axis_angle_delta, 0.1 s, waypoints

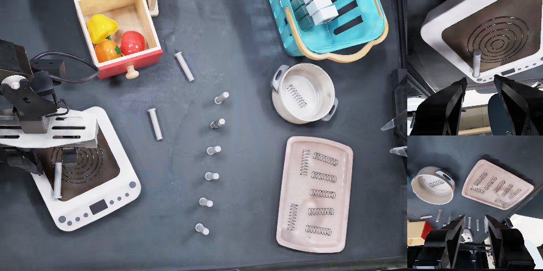R -71 -239 175, -14 45 -88, -96 -29 0, 32. L -106 295 82, -45 -5 -89, -2 -100 7, 34. Camera -120 202 715, 10 -22 -97, -3 -97 22

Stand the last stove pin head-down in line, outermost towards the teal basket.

right position: 0.0 0.0 0.0; rotation: -0.50 -0.76 0.41 0.2
left position: -0.2 -0.2 -0.4; rotation: 0.99 0.05 -0.12 2.6; gripper: 3.4
